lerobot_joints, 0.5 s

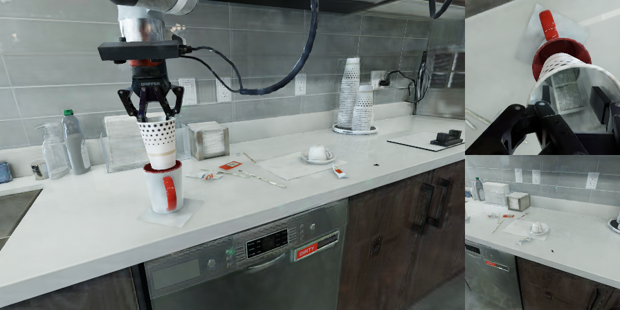R joints 23 26 10 -80 -6 107 50, 606 347 203, 1 -1 -100, 31 95 -1, 47. Camera 41 398 310, 88 -36 -31, -39 -92 -4
{"j1.pos": 22.6, "j2.pos": 26.2, "j3.pos": 9.9, "j4.pos": -79.9, "j5.pos": -6.1, "j6.pos": 107.1, "j7.pos": 49.9, "grip.pos": 54}

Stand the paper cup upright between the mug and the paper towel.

{"j1.pos": 17.6, "j2.pos": 16.1, "j3.pos": 8.2, "j4.pos": -87.9, "j5.pos": -2.7, "j6.pos": 104.8, "j7.pos": 42.6, "grip.pos": 55}
